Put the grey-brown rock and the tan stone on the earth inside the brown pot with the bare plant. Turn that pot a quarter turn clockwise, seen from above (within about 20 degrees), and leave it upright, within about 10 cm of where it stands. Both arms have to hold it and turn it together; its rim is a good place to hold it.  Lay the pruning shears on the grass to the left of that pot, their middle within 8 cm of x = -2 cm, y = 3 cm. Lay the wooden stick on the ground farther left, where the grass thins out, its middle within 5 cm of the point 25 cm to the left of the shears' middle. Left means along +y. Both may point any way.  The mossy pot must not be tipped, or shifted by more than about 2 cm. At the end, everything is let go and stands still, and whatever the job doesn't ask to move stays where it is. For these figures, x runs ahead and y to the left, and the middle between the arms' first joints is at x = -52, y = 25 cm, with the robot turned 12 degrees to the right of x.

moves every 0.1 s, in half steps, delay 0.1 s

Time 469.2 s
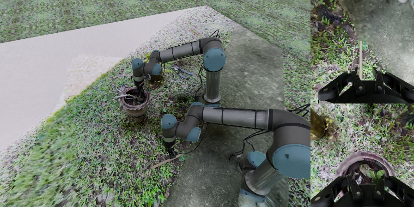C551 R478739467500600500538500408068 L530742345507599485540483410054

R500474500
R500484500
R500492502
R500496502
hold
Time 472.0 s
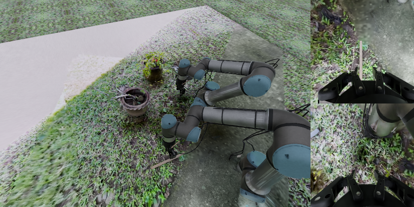C551 R560754486500600500528500404068 L530742345507599485540483410054

R502504498
R502502498
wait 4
R494498513500504500500
R480492547502514500500
R461486605502530500500
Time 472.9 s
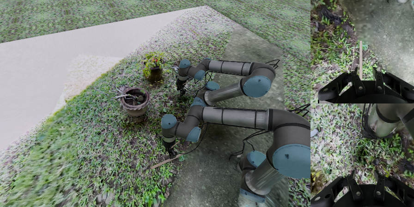C551 R561754486500600499528499404068 L530742345507599485540483410054

R447482678502548500500
R446486754500566500500
R460490720500556500500
R479502772500566500500
R495506706500550500500
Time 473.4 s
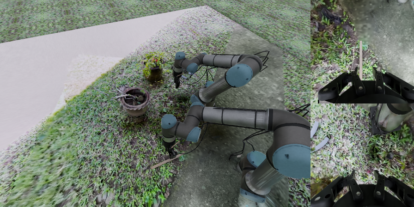C551 R554752511500600500504500400068 L530742345507599485540483410054

R521520764500562500500
R524520703502548500500
R558538760502560500500
R553532700502546500500
R593552748500558500500
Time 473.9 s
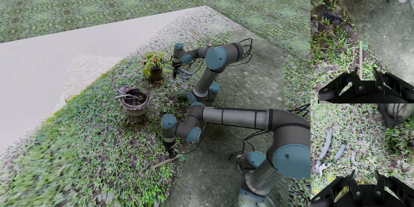C551 R556755545500600500476500403068 L530742345507599485540483410054

R579542688500544500500
R616560719500552500500
R644574722500556500500
R621562677500544500500
R626564662502542500500
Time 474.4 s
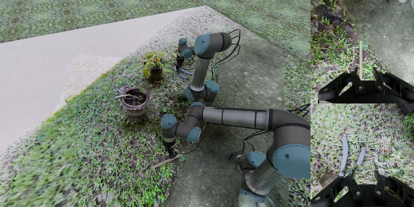C551 R570763578500600499451499413068 L530742345507599485540483410054

R605552622502532500500
R575536584502522500500
R548522553500514500500
R527512529500508500500
R513506517
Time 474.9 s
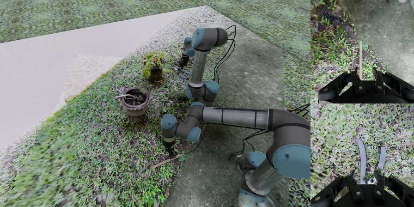C551 R584770595500600500438500422068 L530742345507599485540483410054

R507502509
R503500507
R501500504
hold
hold
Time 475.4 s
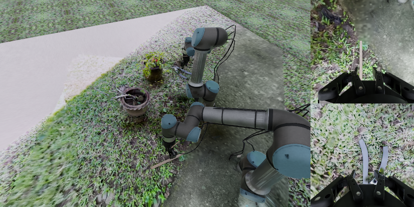C551 R586771596500600500437499422068 L530742345507599485540483410054

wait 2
R501522496
R502562486500496500500
R503582480
R503574480
R503554484
R502532490
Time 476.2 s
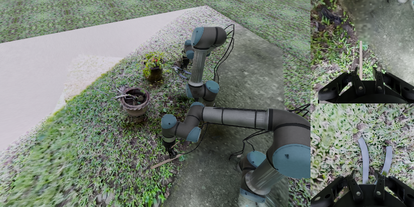C551 R586778595500600500438500422068 L530742345507599485540483410054

R501516494
R501508496
R501506496
R501504496
hold
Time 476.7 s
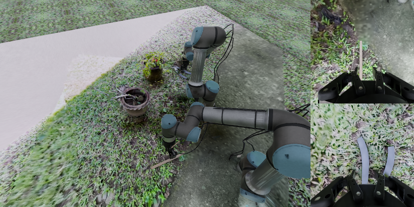C551 R586781594500600500438500421068 L530742345507599485540483410054

hold
hold
hold
hold
R500498502500500500460
R500498502500500500460
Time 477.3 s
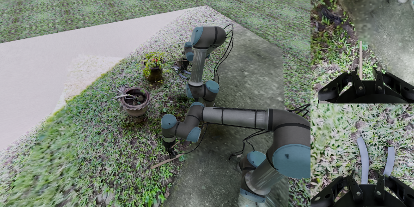C551 R586781594500600500438500421068 L530742345507599485540483410054

R500498502500500500460
hold
R500498502500500500460
R500498502500500500460
R500500500500500500466
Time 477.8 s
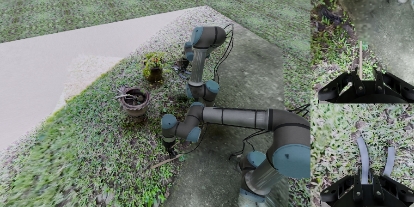C551 R586781594500600500438499421031 L530742345507599485540483410054

R500500500500500500471
R500500500500500500471
R500500500500500500471
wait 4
R500488500
R500476500
R500464500
R500456500
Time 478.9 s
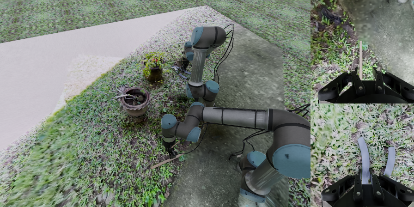C551 R586780594500600499438499421029 L530742345507599485540483410054

R500452500
R500462500
R500474500
R500486500
R500492500
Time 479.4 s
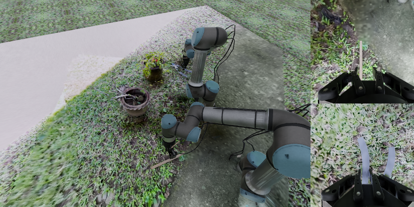C551 R586774594500600499438499421029 L530742345507599485540483410054

hold
hold
hold
hold
hold
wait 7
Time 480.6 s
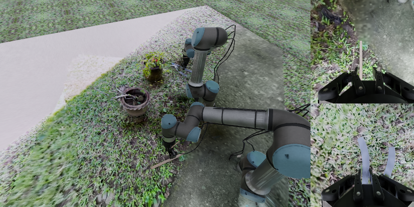C551 R586774594500600499438499421029 L530742345507599485540483410054

R500496486500496500490
R500480451500488500490
R501462401502474500490
R500448346502460500490
R500448299502450500490
R502458269500442500490
R503474263500440500490
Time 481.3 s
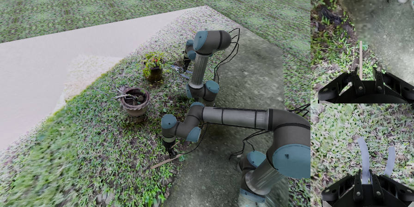C551 R586768578500600500450500413029 L530742345507599485540483410054

R503492283500446500490
R503502330500456500490
R501506387500470500490
R501506433500482500490
R500504465500490500490
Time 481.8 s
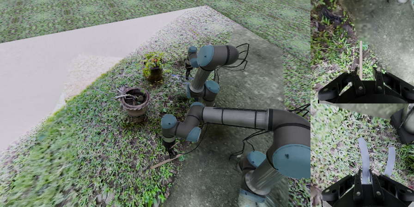C551 R587766549500600500473500404029 L530742345507599485540483410054

R501502484
R499500492
hold
hold
hold
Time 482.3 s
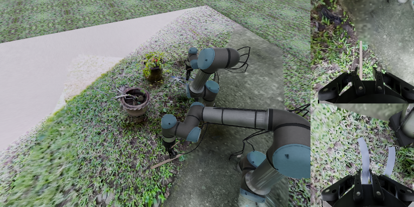C551 R587767545500600500477500403029 L530742345507599485540483410054

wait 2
R494500499
R476500488500492500490
R448500471500480500490
R418500447500466500490
R390498420500450500490
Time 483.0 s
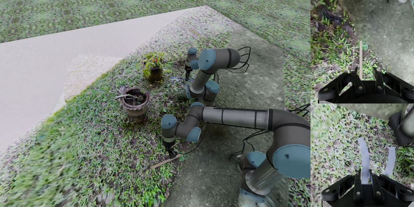C551 R584767544500600500480500402029 L530742345507599485540483410054

R369498390500438500490
R356498359500428500490
R354498333502420500490
R361498309502414500490
R376498292502412500490
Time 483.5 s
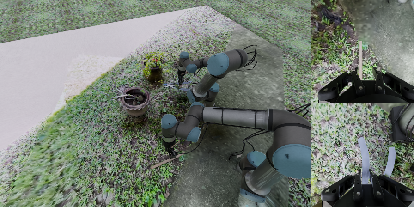C551 R565766527500600500512500401029 L530742345507599485540483410054

R398498281500412500490
R422498281500416500490
R445498291500422500490
R465498313500432500490
R480498344500444500490
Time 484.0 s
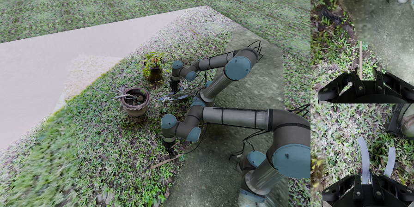C551 R549766495500600500554500416029 L530742345507599485540483410054

R492500385500460500490
R497500424500474500490
R499500457500486500490
R500500478500492500490
R500500490
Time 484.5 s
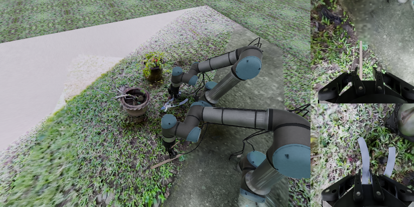C551 R548766479500600500570500429029 L530742345507599485540483410054

R499500496
hold
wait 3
R494498499
R479492490500504500490
R457484476498510500490
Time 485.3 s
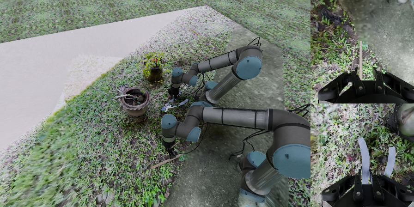C551 R547766478500600500571500430029 L530742345507599485540483410054

R431476455496516499490
R404470433494520501490
R382466406494526499490
R365466377492530499490
R356470347492532497490
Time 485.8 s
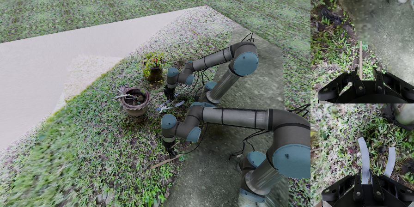C551 R536762470500600498565498424029 L530742345507599485540483410054

R355478320492534497490
R361486295493536495490
R374496279493534495490
R392506270493534493490
R413512274493532493490
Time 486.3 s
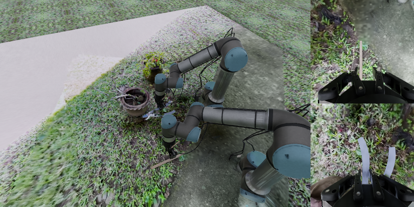C551 R515759444501600494551494414029 L530742345507599485540483410054

R435518290495528493490
R454518320497522493490
R471516363497516493490
R483510410499510496490
R491506448498506498490
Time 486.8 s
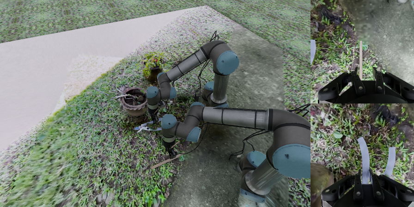C551 R505761415504600491539491408029 L530742345507599485540483410054

R496504475
R498502487
R499500496
hold
hold
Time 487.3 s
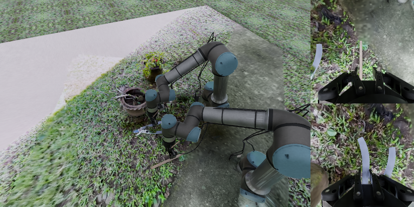C551 R504762410504599491537490408029 L530742345507599485540483410054

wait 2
R498534500
R498596500
R502630500
R506616501
R506584501
R506548501
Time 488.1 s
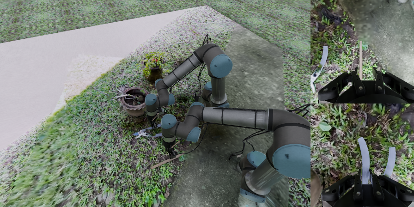C551 R504774410504599490537490408029 L530742345507599485540483410054

R504526501
R504514501
R504508501
R504504501
hold
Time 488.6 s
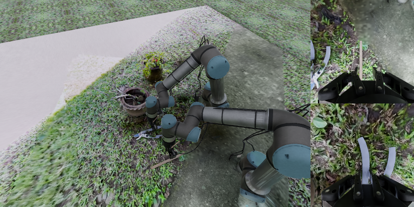C551 R504778410504599490537490408029 L530742345507599485540483410054

hold
hold
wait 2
R500496502500500500525
R498496500500500500525
R498484500500500500525
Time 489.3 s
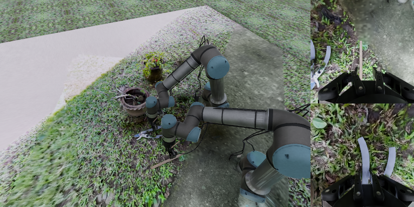C551 R505779410504599491537490408029 L530742345507599485540483410054

R498474500500500500525
R496462499500500500525
R498456500500500500512
R498452502
R498454502
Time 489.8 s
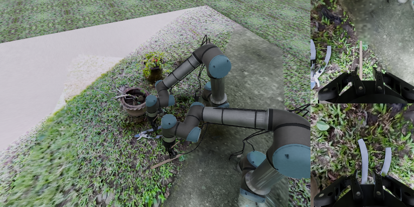C551 R505775410505599491537490408054 L530742345507599485540483410054

R498466502
R498478500
R498488500
R498494500
hold
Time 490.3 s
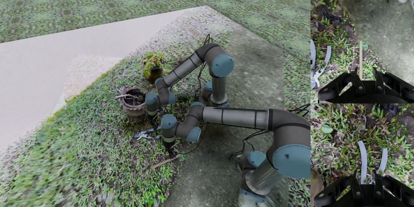C551 R505770410505599491537490408054 L530742345507599485540483410054

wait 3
R485484505
R452438522502498502500
R411374545502494502500
R380308573503490505500
R399330566503490505500
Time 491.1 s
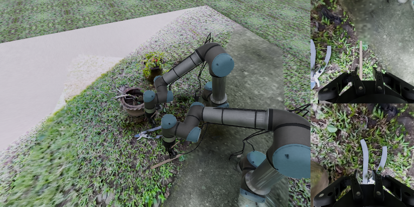C551 R499763412504600491538490408054 L530742345507599485540483410054

R401300580503488505500
R419298583504490503500
R436320576504490503500
R458366558502494502500
R475416536
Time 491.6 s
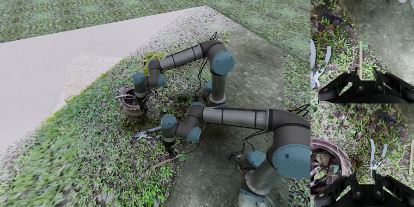C551 R485734423502600493543492410054 L530742345507599485540483410054

R488456520
R494480511
R497490506
R499496504
hold
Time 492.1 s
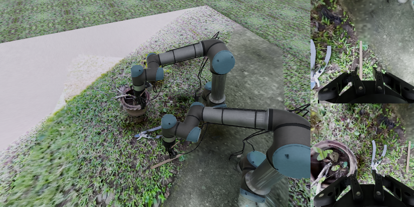C551 R482726427502600493544493410054 L530742345507599485540483410054

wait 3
R482504519502496500500
R438512575504490501500
R386524655506482503500
R341538738510476504500
R364534712508478503500
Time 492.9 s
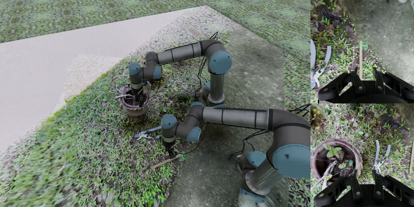C551 R476727435501600494547494412054 L530742345507599485540483410054

R359540752510476504500
R402532688506482503500
R408534705508482501500
R428532678506484501500
R448524635504488501500
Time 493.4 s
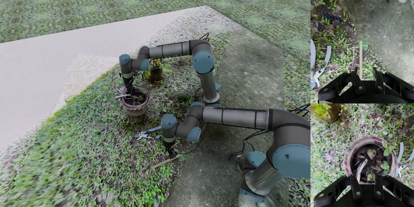C551 R457732468500600498557499418054 L530742345507599485540483410054

R466516590502492500500
R481510550
R490506523
R496504511
R497504504
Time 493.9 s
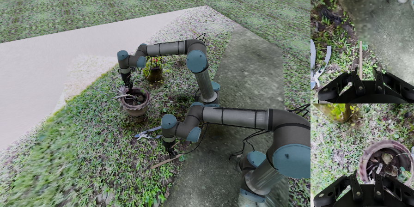C551 R452734481500600500560500420054 L530742345507599485540483410054

hold
hold
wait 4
L488498512500498502500
L455490547499496508500
L409480602499494516500
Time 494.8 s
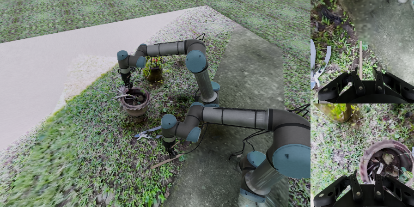C551 R452735482500600500560500420054 L530742345507599485540483410054

L359470670500492524500
L320462741502488533500
L350470707503490527500
L342470755507488532500
L388480692506490523500
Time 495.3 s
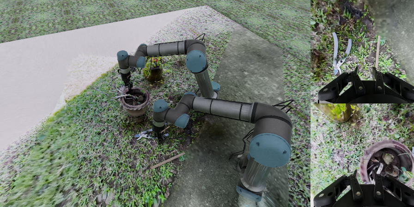C551 R452735482500600500560500420054 L510738369496599485546488412054

L381480743509488528500
L413486686506490521500
L408486738512488524500
L412490773514486527500
L432492726512490522500
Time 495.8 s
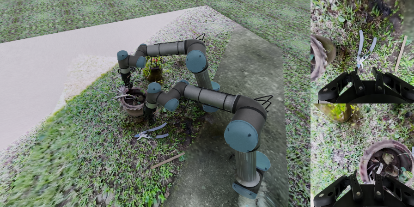C551 R452734482500600500560500420054 L494736401484598488552498415054

L442496740514488523500
L458498718515490521500
L470500684513492517500
L481500631510494512500
L490500581507496507500
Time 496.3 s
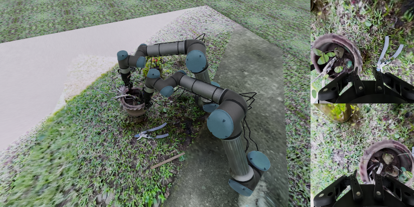C551 R452734482500600500560500420054 L485735435474596494556510418054

L494500544
L498500522
L498500510
L499500506
hold
